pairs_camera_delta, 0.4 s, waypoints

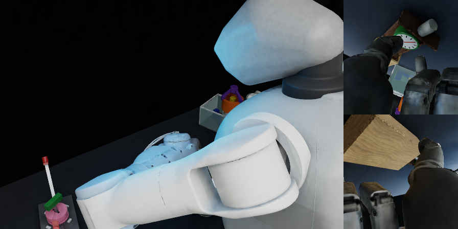R 315 106 1168, -32 86 40, 40 51 -76, 92, tips -67 -40 198, -69 -147 199, -27 -76 98, -7 -80 92, 11 -87 83. L 103 167 1092, 37 71 61, -27 -54 80, 29, tips -48 77 197, -47 114 197, -22 76 100, -3 78 94, 16 85 83. Camera 797, 0 -84 -55

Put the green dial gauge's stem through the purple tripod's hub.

R: position x=+0 y=+0 z=+0 grip=+3 thumb thumb_x=+0 thumb_y=-1 thumb_z=+0 index index_x=+0 index_y=+1 index_z=+0 middle middle_x=+0 middle_y=+0 middle_z=+0 little little_x=+0 little_y=+0 little_z=+0 | L: position x=+34 y=-4 z=+17 rotation rx=-2.7 ry=+1.6 rz=+31.0 grip=+3 thumb thumb_x=+0 thumb_y=+0 thumb_z=+0 index index_x=+0 index_y=+0 index_z=+0 middle middle_x=+0 middle_y=+0 middle_z=+0 ring ring_x=+0 ring_y=+0 ring_z=+0 little little_x=+0 little_y=+0 little_z=+0
